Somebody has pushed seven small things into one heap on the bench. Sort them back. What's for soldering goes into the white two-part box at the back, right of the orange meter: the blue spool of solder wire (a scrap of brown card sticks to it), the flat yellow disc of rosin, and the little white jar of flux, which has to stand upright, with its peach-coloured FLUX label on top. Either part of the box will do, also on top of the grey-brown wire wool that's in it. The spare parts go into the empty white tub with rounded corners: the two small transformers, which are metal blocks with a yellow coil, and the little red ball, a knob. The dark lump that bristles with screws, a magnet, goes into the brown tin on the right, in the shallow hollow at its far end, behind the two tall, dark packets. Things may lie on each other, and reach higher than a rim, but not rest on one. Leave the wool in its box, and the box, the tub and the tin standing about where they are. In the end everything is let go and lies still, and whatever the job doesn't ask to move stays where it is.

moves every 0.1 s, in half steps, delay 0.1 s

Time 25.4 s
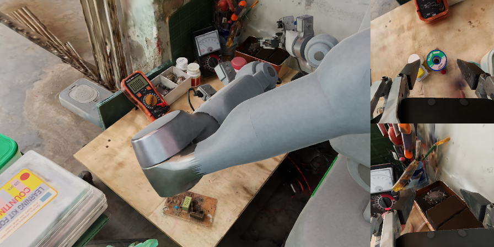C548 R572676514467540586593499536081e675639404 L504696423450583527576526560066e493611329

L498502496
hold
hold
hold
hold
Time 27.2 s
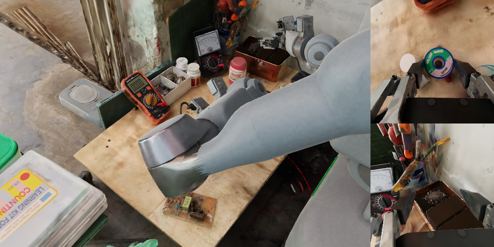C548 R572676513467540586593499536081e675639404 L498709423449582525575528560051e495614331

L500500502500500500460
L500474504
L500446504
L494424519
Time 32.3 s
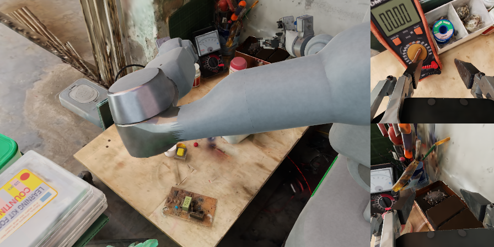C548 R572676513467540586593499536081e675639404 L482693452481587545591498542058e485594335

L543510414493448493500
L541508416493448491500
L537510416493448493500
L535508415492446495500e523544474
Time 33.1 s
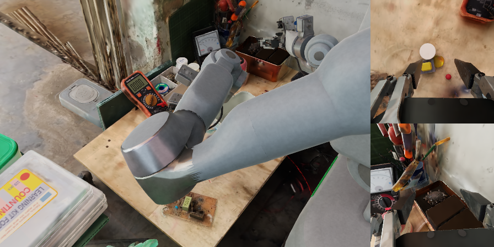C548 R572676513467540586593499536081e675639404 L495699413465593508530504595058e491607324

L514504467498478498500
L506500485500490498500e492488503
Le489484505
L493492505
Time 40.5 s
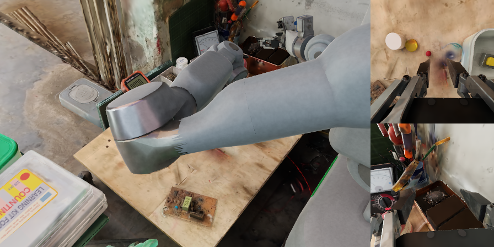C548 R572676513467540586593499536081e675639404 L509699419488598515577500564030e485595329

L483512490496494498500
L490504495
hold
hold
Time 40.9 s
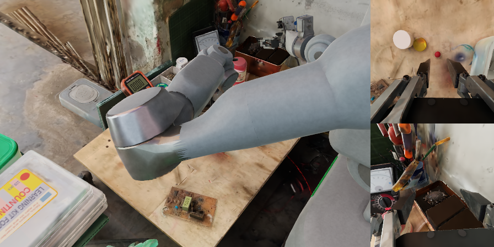C548 R572676513467540586593499536081e675639404 L507700418488598513575500566030e485597328

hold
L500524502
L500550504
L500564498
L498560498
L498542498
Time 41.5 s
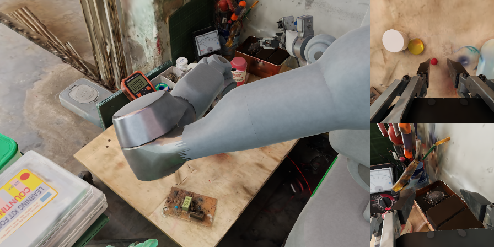C548 R572676513467540586593499536081e675639404 L507710419489598513576500565030e487600330

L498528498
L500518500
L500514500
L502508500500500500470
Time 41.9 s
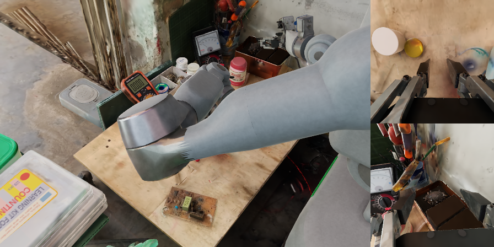C548 R572676513467540586593499536081e675639404 L506714419488598513575500566030e488602331

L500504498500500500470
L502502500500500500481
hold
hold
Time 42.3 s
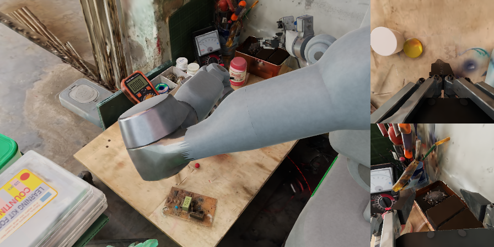C548 R572676513467540586593499536081e675639404 L507715419488598513575500566000e488602331

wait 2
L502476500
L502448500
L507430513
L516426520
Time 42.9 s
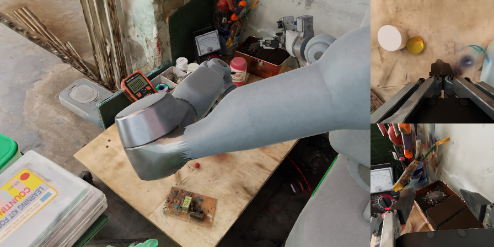C548 R572676513467540586593499536081e675639404 L507709418488599512575501566000e487600331

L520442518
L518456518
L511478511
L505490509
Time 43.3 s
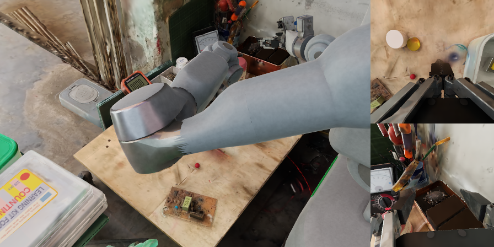C548 R572676513467540586593499536081e675639404 L511699421489599513575500566000e486597332

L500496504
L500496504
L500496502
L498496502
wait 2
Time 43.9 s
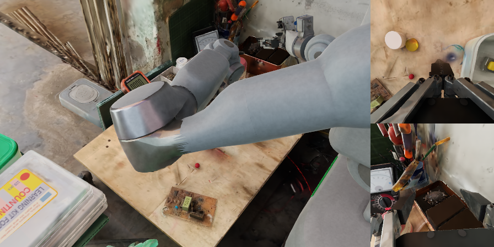C548 R572676513467540586593499536081e675639404 L511699421488598513575500566000e486597331

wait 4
L496510465500500500530
L491518431500500500530
L493530399500500498523
L498532391500500498507
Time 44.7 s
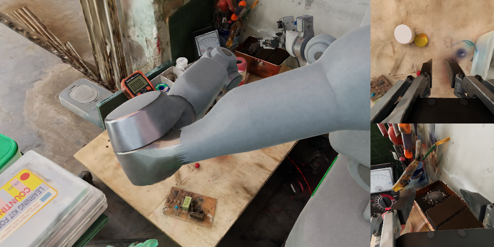C548 R572676513467540586593499536081e675639404 L508700413488598514575500566025e485596324

L499546415
L506558448e516524462
L503554474e516530484
L499548488
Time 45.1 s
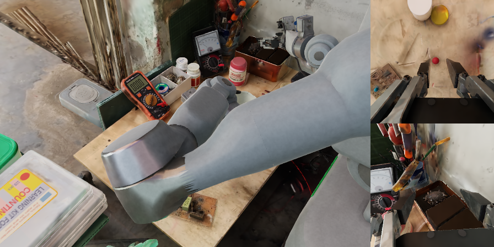C548 R572676513467540586593499536081e675639404 L507711398488598514575500566029e487597312

L500530502
L500520500
L502510498500500500471
L502506498500502500471
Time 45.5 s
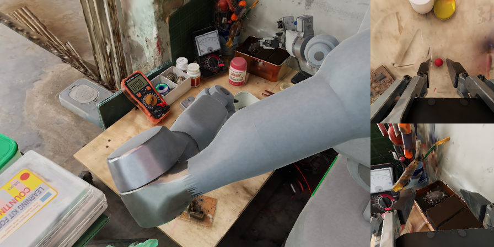C548 R572676513467540586593499536081e675639404 L507714399488598514575500566018e488600312

L504504498498502500482
L504504496498500500487
L502504498500500500487
L502504498500500500487
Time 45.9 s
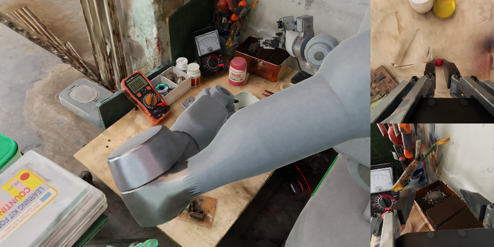C548 R572676513467540586593499536081e675639404 L507714399488598514575500566014e488599312

L504478498
L504452498
L506432515
L511428525
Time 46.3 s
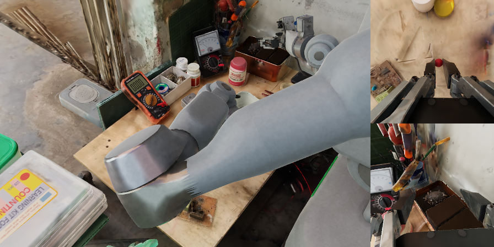C548 R572676513467540586593499536081e675639404 L508707398488599512575501566014e487597312

L515442528
L513456526
L508476517
L501490510
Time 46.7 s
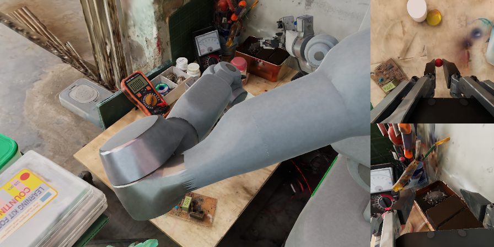C548 R572676513467540586593499536081e675639404 L510699401489599513575500566014e486595313

L500496504e502506496
L500496504
hold
hold
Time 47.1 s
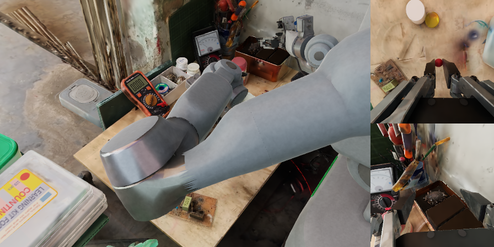C548 R572676513467540586593499536081e675639404 L510699402488598513575500566014e486596314

hold
L511486525500500498490
L523472551498502498490
L533466582498502498490
L536470592498502498490
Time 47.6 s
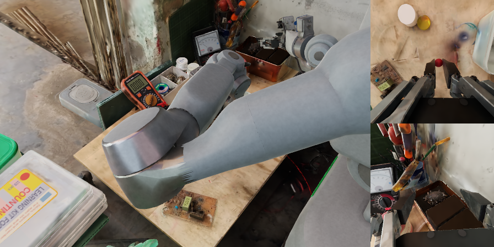C548 R572676513467540586593499536081e675639404 L516695410490599511576500565014e486598323

L540484597498502498490
L538494597496500498490
L538514595496500498490
L532526592496500498490e529506606
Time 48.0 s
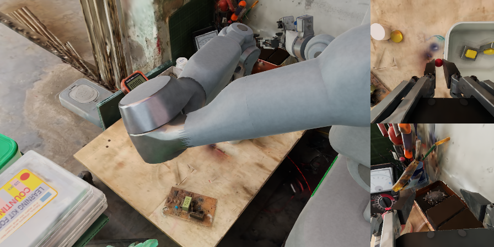C548 R572676513467540586593499536081e675639404 L525693430493599510577500563014e490601343

L530548576e532506592
L521560567496500500490
L510568535
L502566514
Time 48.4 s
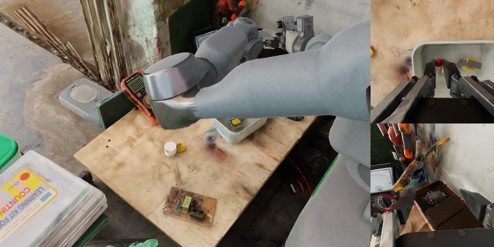C548 R572676513467540586593499536081e675639404 L531703444494600508578499563014e496604358

L498554498
L502538498
L502524498
L502516498
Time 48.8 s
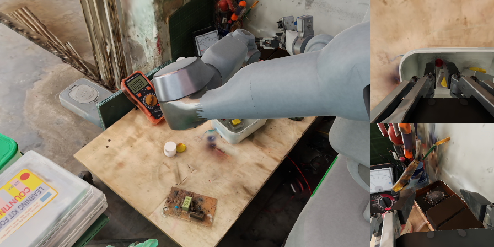C548 R572676513467540586593499536081e675639404 L530711444494600507577500563014e499607360

L502510498500500500514
L502506498500500500514
L504502498500500498512
L504502500
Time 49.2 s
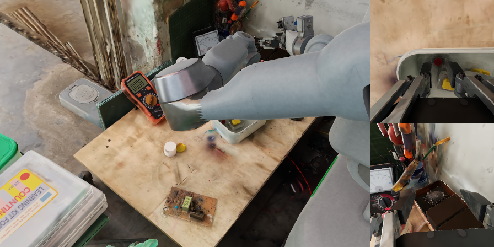C548 R572676513467540586593499536081e675639404 L531712444494600507577500563026e499607360

hold
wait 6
L500470500
L498440498
L475414491504482504500
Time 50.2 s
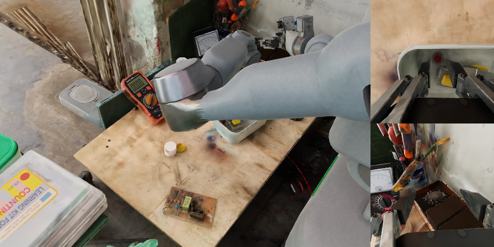C548 R572676513467540586593499536081e675639404 L531708443495600506577500563027e497606358

L456408479504462504500
L440422463504450502524
L426436458504442502524
L415464445500440496517e469476436
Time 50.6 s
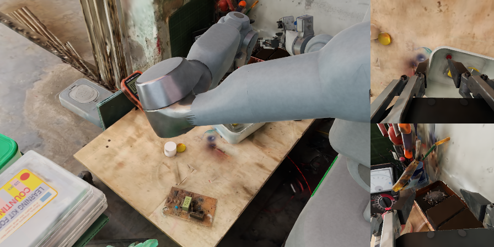C548 R572676513467540586593499536081e675639404 L519693435491599505550500587046e491601349

L413482444499440490505e473480433
L404494441496440483500
L409498444496442477500
L411510446499444472500
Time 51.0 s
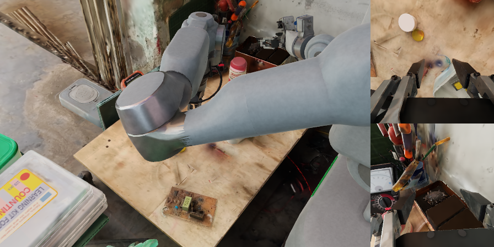C548 R572676513467540586593499536081e675639404 L504690425500600501514499599050e487599337

L419520449502446466500e514536427
L427534454501450468500e525552438
L444544460504454466500
L461536472505466474500
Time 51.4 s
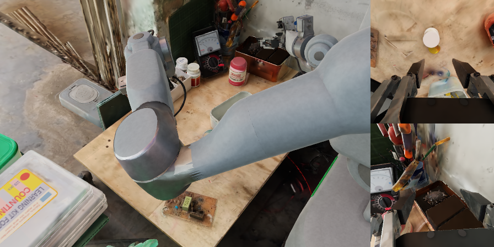C548 R572676513467540586593499536081e675639404 L489695416523597507478498598050e489605324

L467528474502474482500
L485512490501488490500
L496504498
hold
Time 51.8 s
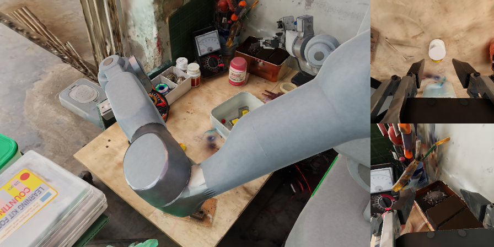C548 R572676513467540586593499536081e675639404 L483699412532594512464500593050e494612320

hold
hold
L506524501
L510548501
L512558497e533544512
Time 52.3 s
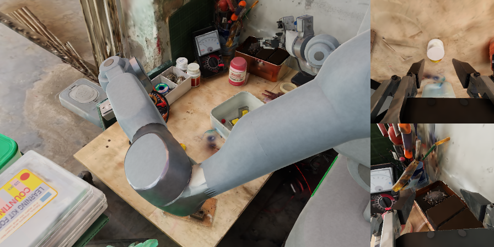C548 R572676513467540586593499536081e675639404 L484703413532594513464499593050e495614321

L508554497e537548512
L510536503
L502524498
L500514500
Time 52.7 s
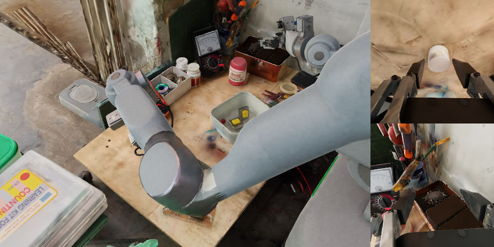C548 R572676513467540586593499536081e675639404 L486712412532594512464500593050e500620324

L502512500e516518504
L500508500500500502460e516518502
L502502500500498500460
L500500500500500500460
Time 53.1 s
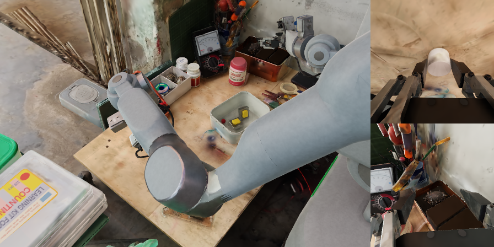C548 R572676513467540586593499536081e675639404 L486713413532594512464500593039e502622324

L500500500500500500463
L500500500500500500463
L498500500500500500463
L498480500
L500462500
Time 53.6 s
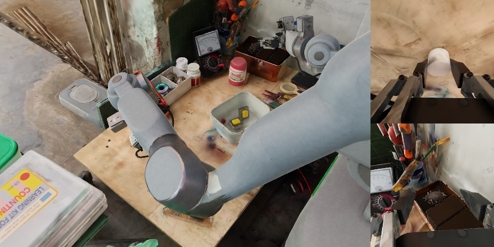C548 R572676513467540586593499536081e675639404 L487712412532594512464501593038e501622324

L496458504
L495464506
L498480502
L498490502e506506499
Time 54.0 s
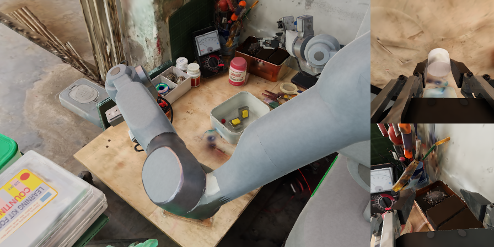C548 R572676513467540586593499536081e675639404 L486706413532594512464500593038e501621322

L498496500e506508501
hold
hold
hold
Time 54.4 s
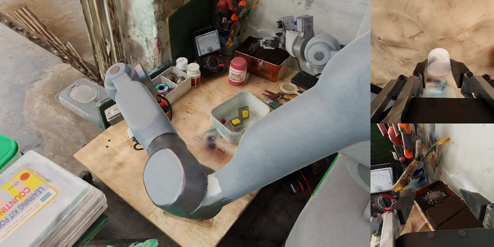C548 R572676513467540586593499536081e675639404 L486705412532594512464500593038e501621321

L502502496500506518490
L503504490500514534490
L515504488501520544490
L517504488500522552490
L525502489500524552490e496488461
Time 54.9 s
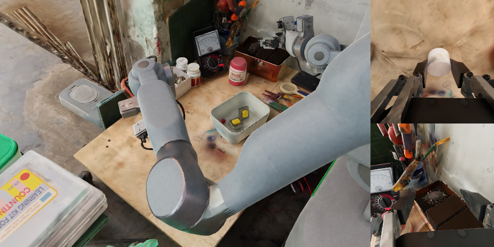C548 R572676513467540586593499536081e675639404 L484706410500600510475491596038e502621315

L527502489500526552490e495488471
L520502484498526554490
L526504487501524550490
L526508483499522550490
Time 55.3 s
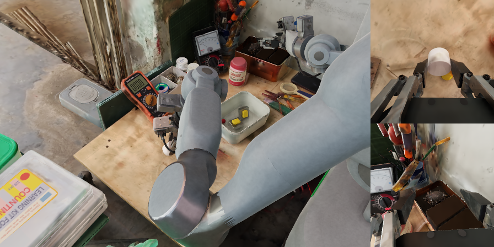C548 R572676513467540586593499536081e675639404 L487706408462592513497484599038e503621310

L524510480498522552490
L528510483499524550490
L526512481497522550490
L522514480497520550490
